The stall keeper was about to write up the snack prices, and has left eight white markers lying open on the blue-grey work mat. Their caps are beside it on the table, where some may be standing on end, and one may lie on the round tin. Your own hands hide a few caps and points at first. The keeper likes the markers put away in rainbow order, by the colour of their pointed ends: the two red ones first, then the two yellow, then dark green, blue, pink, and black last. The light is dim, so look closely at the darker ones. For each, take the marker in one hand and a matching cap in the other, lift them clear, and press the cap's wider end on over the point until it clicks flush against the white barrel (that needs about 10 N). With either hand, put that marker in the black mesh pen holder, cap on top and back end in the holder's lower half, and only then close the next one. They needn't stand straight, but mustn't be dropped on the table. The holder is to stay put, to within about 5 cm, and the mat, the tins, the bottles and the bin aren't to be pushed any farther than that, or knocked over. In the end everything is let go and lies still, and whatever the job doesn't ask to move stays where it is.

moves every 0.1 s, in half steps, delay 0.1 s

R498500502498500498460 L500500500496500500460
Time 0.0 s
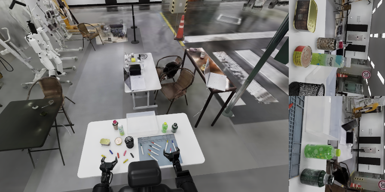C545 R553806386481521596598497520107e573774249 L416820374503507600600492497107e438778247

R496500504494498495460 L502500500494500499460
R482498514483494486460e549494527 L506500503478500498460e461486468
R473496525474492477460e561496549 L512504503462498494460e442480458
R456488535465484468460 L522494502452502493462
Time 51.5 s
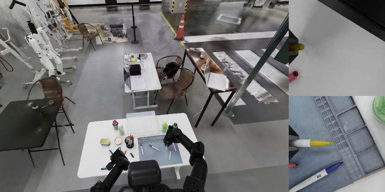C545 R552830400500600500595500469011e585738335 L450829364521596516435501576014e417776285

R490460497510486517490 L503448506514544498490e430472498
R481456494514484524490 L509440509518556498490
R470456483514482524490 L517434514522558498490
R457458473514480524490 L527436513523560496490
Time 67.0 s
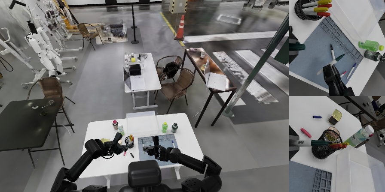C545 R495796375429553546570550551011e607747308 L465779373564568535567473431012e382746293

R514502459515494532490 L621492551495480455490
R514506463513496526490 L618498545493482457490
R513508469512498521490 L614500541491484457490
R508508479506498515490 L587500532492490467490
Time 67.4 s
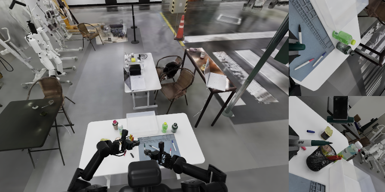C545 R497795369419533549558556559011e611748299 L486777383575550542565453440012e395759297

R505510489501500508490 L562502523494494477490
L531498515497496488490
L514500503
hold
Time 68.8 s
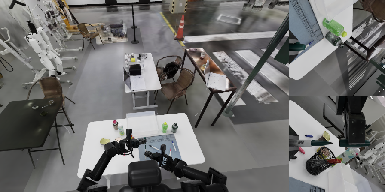C545 R497796367417528549555558560011e611749296 L497778386580540544560442445012e405766298

L501534468
L502538462
L502540462
L500542462
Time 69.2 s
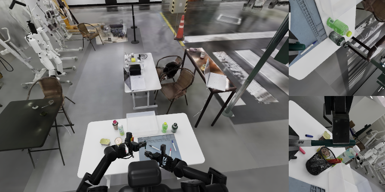C545 R497796367417528549555558560011e611749296 L498783380580540544559442444012e403768291

L500544460496502504490
L500544460493504505490
R501492508 L501548458493506505490
R501490510 L502542464493504505490
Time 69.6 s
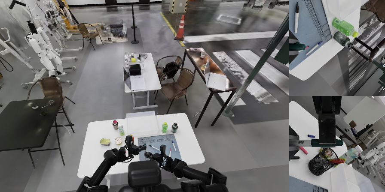C545 R497798365417529547555559560011e611749296 L497788376580540544560442444012e402768287

R503486512 L502542464491504505490
R504482517 L504536466493506505490
R504480519506502503490 L503534468493506505490
R504480521506504503490 L505534470491506505490
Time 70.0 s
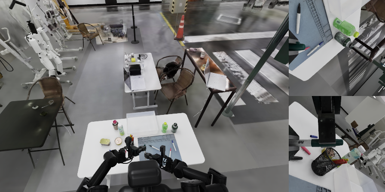C545 R497799364417530546554559560011e611749296 L497789375580540545560443444012e402768286

R504480521506504503490 L505534472491506505490
R504480521506504503490 L505534472491506505490
R504480521506504503490 L505532472493506505490
R504480521506504503490 L505532472493506505490
R504478521506504503490 L505532472493504505490
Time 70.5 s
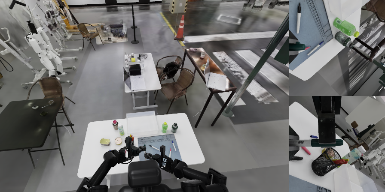C545 R497799364417530546554559560011e611749296 L497789375580540544560442444012e402768286

R504478521506504503490 L504524482493504505490
R504478523506504503490 L505514490494504503490
R504478521506504503515 L505496507496502502490
R504480519504502502515 L504478523500500500490
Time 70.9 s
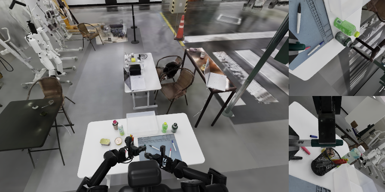C545 R497798365417529547555559560013e611749296 L497788376580541544560442445012e402768287

R509484509504502500512 L498482522
R511502487 L492484521506498501490
R529498475 L471490529513498505490
R542494466 L451486545523498511490
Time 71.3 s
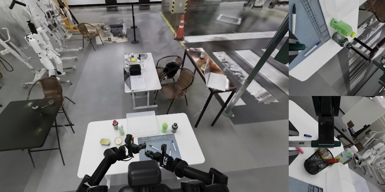C545 R500794367417527549555557561025e613747296 L496785380580540545560444443012e402767290

R535498472 L424482566533496516490
R520500480 L409480581540494518490
R507502487 L400486586542492523490
R503506492 L400492584540494524490
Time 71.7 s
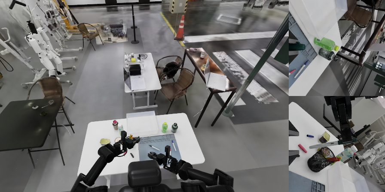C545 R506792363417527549555557561025e617742292 L481781394574535557567467434012e396763291

R499506494 L411500575534494524490
R501506494 L418502570530492523490
R501506494 L445512544520496516490
R501506494 L465518526511498509490
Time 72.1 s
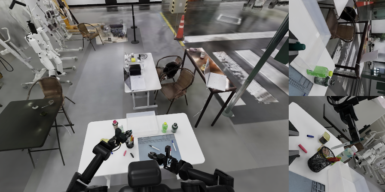C545 R506792363417527549555557561025e617742292 L463780410565531569574496432012e392759293

R499506494 L483542506504500504490
R498504496 L492558497
R500502498 L497582488
R500502498 L496592485
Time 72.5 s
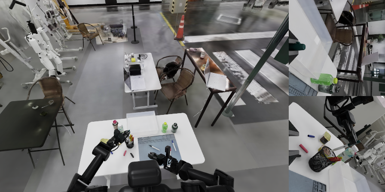C545 R506793363417528549555558560025e617742292 L459788412564530571574501433012e394760292

L496590485
L495582487e531528489
L497558490e525522491
L499536494
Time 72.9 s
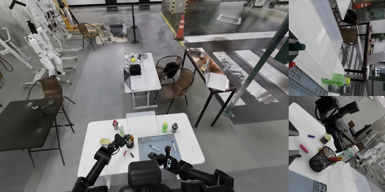C545 R506793362417528549555558560025e618742292 L458804410564531570574501432012e398765291

L498514498
L500506498
L500502496
L500502496
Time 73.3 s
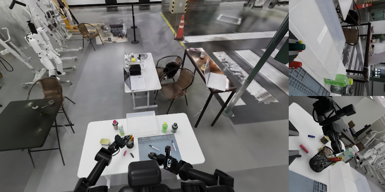C545 R506793362417528549555558560025e618742292 L458807410564531570574500433012e400766290

hold
hold
hold
R506500503498500498500 L500500500500500500518
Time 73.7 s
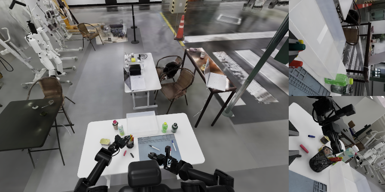C545 R506793362417528549555558560025e618742292 L458807410564531570574500433012e400766290

R513500507496500496500 L500500500500500500518
R543498527488502485500 L498498498500500500514
R570496544480502476500 L494496495
R600488563478502465500 L482480482
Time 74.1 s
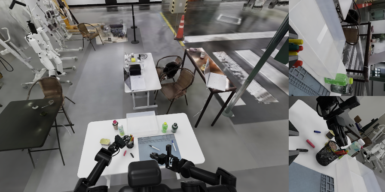C545 R514795365421542545561558553025e620735294 L457806409564531570574500432029e398765289

R617490573474504459500 L471466471
R628498584475506455500 L461470468490496501500
R628508584473506455500 L459480467480494500500
R625530586472508457500 L457488471464488498500
